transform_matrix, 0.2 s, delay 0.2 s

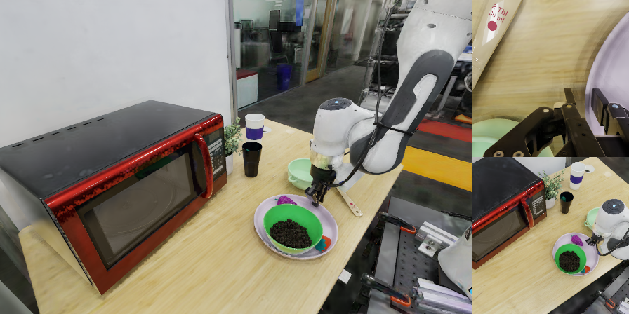R 382 -35 28, -3 -11 -99, 25 96 -11, 25. Camera 273 581 554, 50 -69 -53, -81 -58 0
matrix: -0.968 0.250 -0.026 0.382 0.252 0.962 -0.106 -0.035 -0.001 -0.109 -0.994 0.028; gripper: 0.025

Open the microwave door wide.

matrix: -0.967 0.252 -0.023 0.383 0.253 0.962 -0.105 -0.032 -0.005 -0.108 -0.994 0.073; gripper: 0.030
